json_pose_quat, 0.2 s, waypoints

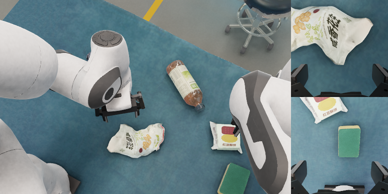R 342 -225 229, -24 -1 -97, 1 -100 0, 85. L 283 138 87, -19 -14 -97, -61 79 1, 85. Camera 30 -77 1008, 35 18 -92, 46 -89 0
{"right": {"position": [0.342, -0.225, 0.229], "rotation": [0.002, 0.993, 0.003, -0.120], "gripper": 0.085}, "left": {"position": [0.283, 0.138, 0.087], "rotation": [0.112, 0.320, -0.940, 0.035], "gripper": 0.085}}

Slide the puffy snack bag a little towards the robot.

{"right": {"position": [0.343, -0.226, 0.229], "rotation": [0.001, 0.993, 0.001, -0.120]}, "left": {"position": [0.282, 0.135, 0.081], "rotation": [0.115, 0.308, -0.944, 0.037]}}
